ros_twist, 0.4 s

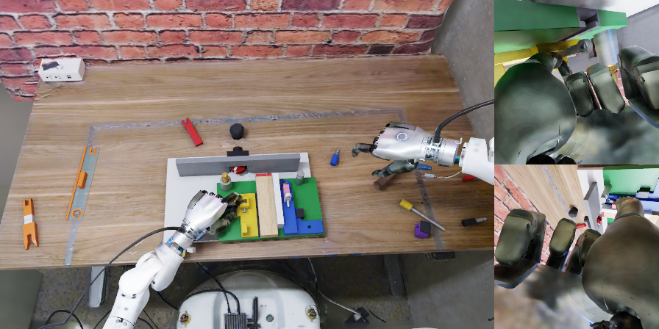R 465 -294 260, -1 45 -89, -66 -67 -33, 52, tips 38 -130 243, 40 -194 244, 32 -140 150, 53 -143 142, 67 -149 120. L 457 21 56, 35 -73 -59, 78 -13 62, 0, tips 0 163 227, -2 170 229, 4 149 142, 22 154 132, 41 162 118. Camera 0 22 1123, 48 -2 -88, -5 -100 0

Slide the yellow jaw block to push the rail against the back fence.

right_twist: {linear: {x: 0.000, y: 0.000, z: 0.000}, angular: {x: 0.00, y: 0.00, z: 0.00}}
right_gripper: {position: 0.055}
right_thumb: {thumb_x: 0.000, thumb_y: 0.000, thumb_z: 0.000}
right_index: {index_x: 0.000, index_y: 0.000, index_z: 0.000}
right_middle: {middle_x: 0.000, middle_y: 0.000, middle_z: 0.000}
right_ring: {ring_x: 0.000, ring_y: 0.000, ring_z: 0.000}
right_little: {little_x: 0.000, little_y: 0.000, little_z: 0.000}
left_twist: {linear: {x: -0.002, y: 0.014, z: 0.078}, angular: {x: 0.00, y: 0.00, z: -0.01}}
left_gripper: {position: 0.000}
left_thumb: {thumb_x: 0.000, thumb_y: 0.000, thumb_z: 0.000}
left_index: {index_x: 0.000, index_y: 0.000, index_z: 0.000}
left_middle: {middle_x: 0.000, middle_y: 0.000, middle_z: 0.000}
left_ring: {ring_x: 0.000, ring_y: 0.000, ring_z: 0.000}
left_little: {little_x: 0.000, little_y: 0.000, little_z: 0.000}
